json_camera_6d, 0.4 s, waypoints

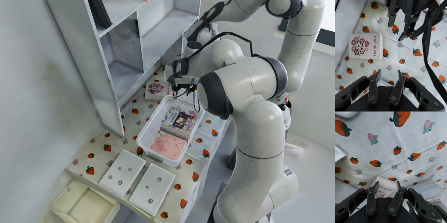R 105 -200 1274, -35 79 50, 54 61 -59, 60. L 82 -102 1174, -8 51 85, 100 7 5, 57. Camera 989, 0 -60 -80
{"right": {"position": [0.105, -0.200, 1.274], "rotation": [0.767, -0.068, 0.638, 0.540, 0.605, -0.585], "gripper": 0.060}, "left": {"position": [0.082, -0.102, 1.174], "rotation": [0.034, -0.856, 0.516, 0.996, 0.070, 0.049], "gripper": 0.057}}

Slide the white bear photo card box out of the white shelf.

{"right": {"position": [0.063, -0.174, 1.308], "rotation": [0.733, -0.022, 0.680, 0.535, 0.635, -0.557], "gripper": 0.060}, "left": {"position": [0.070, -0.077, 1.233], "rotation": [0.015, -0.869, 0.495, 0.997, 0.049, 0.056], "gripper": 0.057}}
